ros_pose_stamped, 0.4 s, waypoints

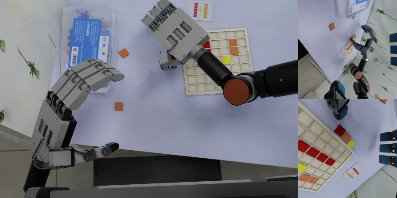R 500 -43 49, 15 -24 -96, -99 -10 -13, 108, tips -102 -43 147, -142 -171 142, -114 -189 139, -85 -206 137. L 241 126 185, 16 -77 -62, 97 0 26, 141, tips -105 37 147, -155 202 129, -125 219 128, -94 233 128. Camera 85 36 907, 28 -1 -96, -4 -100 0
right_pose: {position: {x: 0.4996, y: -0.0434, z: 0.0491}, orientation: {x: 0.729, y: -0.669, z: 0.140, w: 0.037}}
right_gripper: {position: 0.1079}
right_thumb: {thumb_x: -0.1016, thumb_y: -0.0433, thumb_z: 0.1469}
right_index: {index_x: -0.1416, index_y: -0.1711, index_z: 0.1417}
right_middle: {middle_x: -0.1136, middle_y: -0.1891, middle_z: 0.1394}
right_ring: {ring_x: -0.0848, ring_y: -0.2057, ring_z: 0.1367}
left_pose: {position: {x: 0.2414, y: 0.1258, z: 0.1846}, orientation: {x: 0.675, y: 0.596, z: -0.214, w: 0.378}}
left_gripper: {position: 0.1415}
left_thumb: {thumb_x: -0.1046, thumb_y: 0.0368, thumb_z: 0.1469}
left_index: {index_x: -0.1551, index_y: 0.2019, index_z: 0.1290}
left_middle: {middle_x: -0.1250, middle_y: 0.2186, middle_z: 0.1280}
left_ring: {ring_x: -0.0937, ring_y: 0.2331, ring_z: 0.1276}

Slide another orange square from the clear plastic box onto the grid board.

right_pose: {position: {x: 0.4705, y: -0.0221, z: 0.0391}, orientation: {x: 0.727, y: -0.670, z: 0.144, w: 0.038}}
right_gripper: {position: 0.1133}
right_thumb: {thumb_x: -0.1015, thumb_y: -0.0441, thumb_z: 0.1466}
left_pose: {position: {x: 0.2414, y: 0.1255, z: 0.1847}, orientation: {x: 0.679, y: 0.591, z: -0.216, w: 0.377}}
left_gripper: {position: 0.1419}
left_thumb: {thumb_x: -0.1049, thumb_y: 0.0377, thumb_z: 0.1467}
left_index: {index_x: -0.1548, index_y: 0.2016, index_z: 0.1292}
left_middle: {middle_x: -0.1240, middle_y: 0.2170, middle_z: 0.1290}
left_ring: {ring_x: -0.0942, ring_y: 0.2339, ring_z: 0.1271}
